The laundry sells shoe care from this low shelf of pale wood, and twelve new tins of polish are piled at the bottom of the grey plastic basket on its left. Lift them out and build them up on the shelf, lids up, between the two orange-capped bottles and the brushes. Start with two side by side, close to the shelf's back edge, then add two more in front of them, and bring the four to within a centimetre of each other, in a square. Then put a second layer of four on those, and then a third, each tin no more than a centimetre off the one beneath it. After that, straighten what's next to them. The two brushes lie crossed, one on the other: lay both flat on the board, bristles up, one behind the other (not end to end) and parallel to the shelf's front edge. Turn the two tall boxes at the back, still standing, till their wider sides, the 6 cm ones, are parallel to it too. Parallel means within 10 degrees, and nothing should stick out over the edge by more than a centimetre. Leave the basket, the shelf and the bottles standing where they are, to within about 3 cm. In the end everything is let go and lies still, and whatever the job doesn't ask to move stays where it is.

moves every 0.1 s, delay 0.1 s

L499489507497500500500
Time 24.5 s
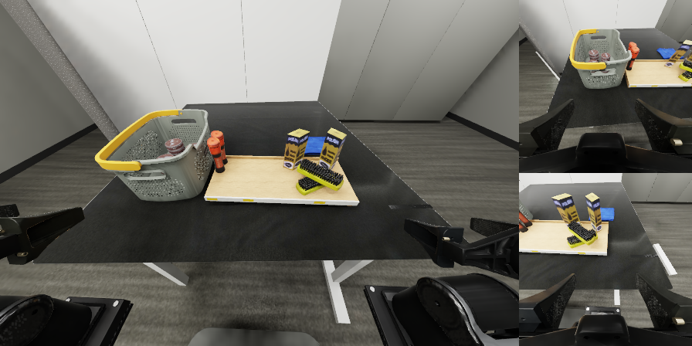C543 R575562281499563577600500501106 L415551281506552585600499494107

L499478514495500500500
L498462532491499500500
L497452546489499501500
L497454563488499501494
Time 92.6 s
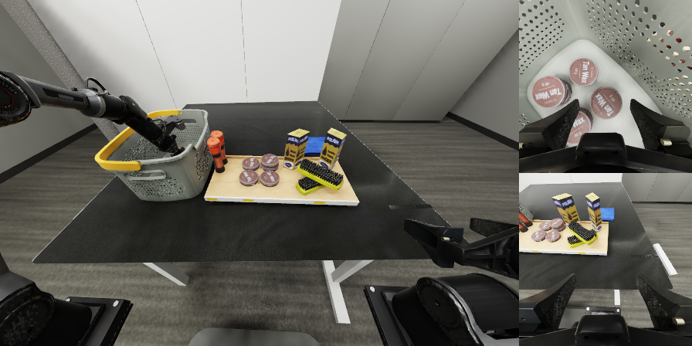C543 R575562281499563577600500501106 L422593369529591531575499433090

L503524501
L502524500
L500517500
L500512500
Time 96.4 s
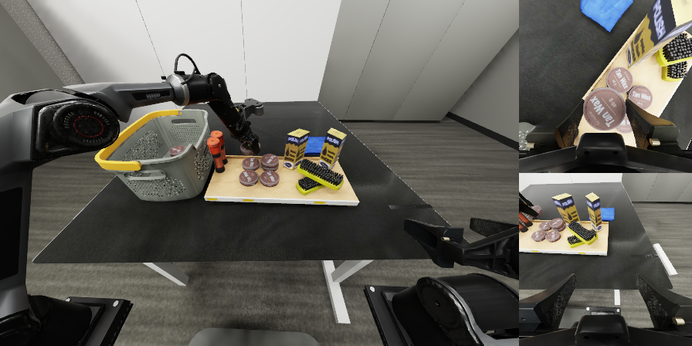C543 R575562281499563577600500501106 L490584363537590522556497417072

L498523504500499504490
L499510504
L500505505503499500490
L500504505
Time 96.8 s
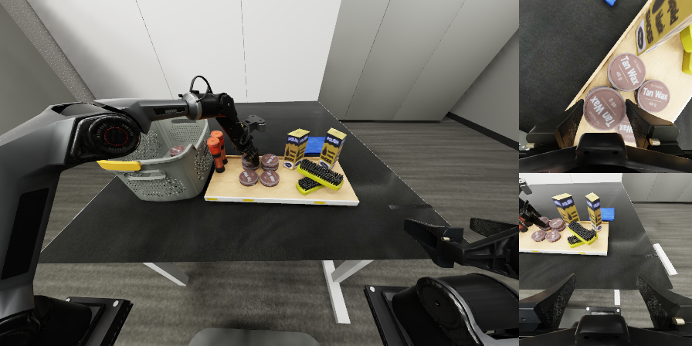C543 R575562281499563577600500501106 L490591363534592521557498418072

L500503504
L499501503
L499499502
L499497502
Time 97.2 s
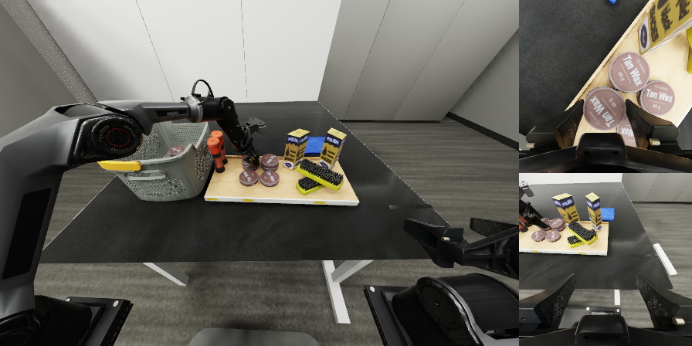C543 R575562281499563577600500501106 L490593363534592521557498418072

L499496503
L499496503
L499496503
L499496503
L499496502
L500496502
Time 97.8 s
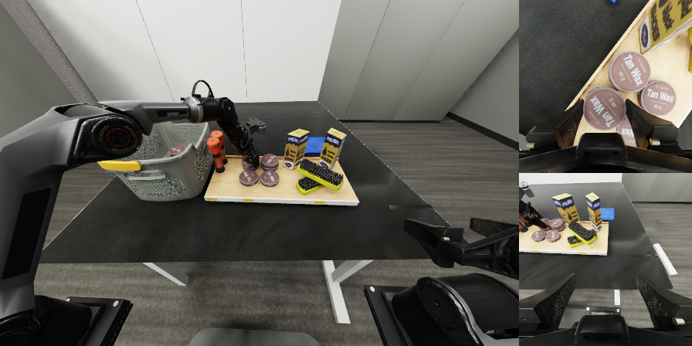C543 R575562281499563577600500501106 L490593363533592522557499418072

L500497501
L500497501
L500497501
L500497500
L501497500
L501498500
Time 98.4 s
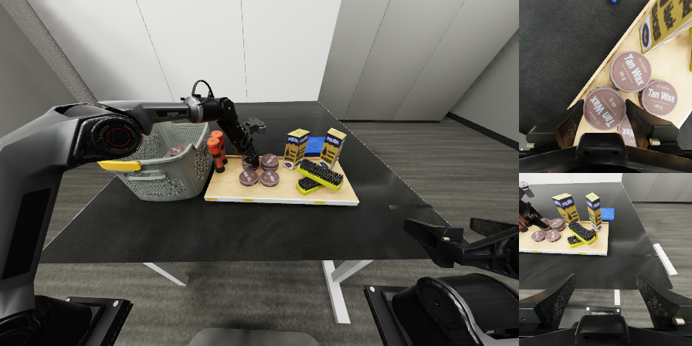C543 R575562281499563577600500501106 L490593364533592522557499418072

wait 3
L500501500
L500502500
L500503500500500500514
L499503500500500500513
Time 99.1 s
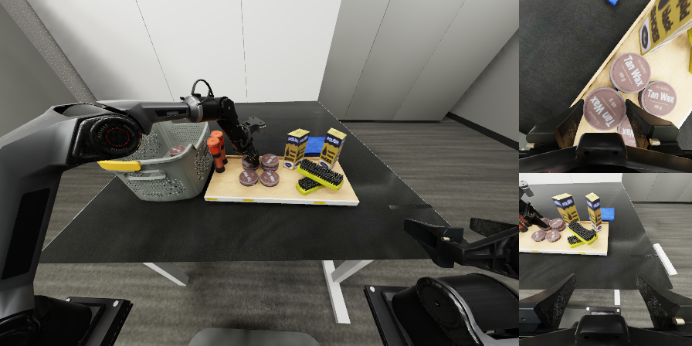C543 R575562281499563577600500501106 L490593364534591523557500418072

L499503499500500500511
L499504498
L499505498
L499506497
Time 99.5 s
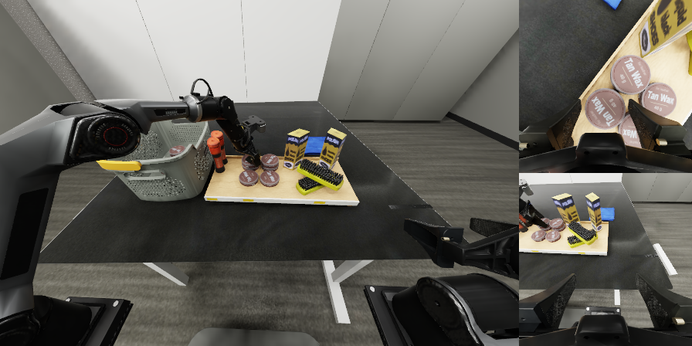C543 R575562281499563577600500501106 L490592364534591524557500418083

L499492497499500499500
L499478498500500498500
L500453499503499495500
L500434500505497492500
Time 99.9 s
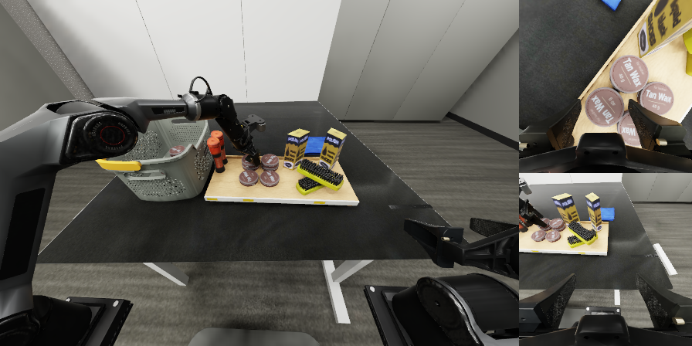C543 R575562281499563577600500501106 L490588364535591524557500418083

L500420502507492490500
L500415502507487489500
L486421506505480490500
L472429510505476493500
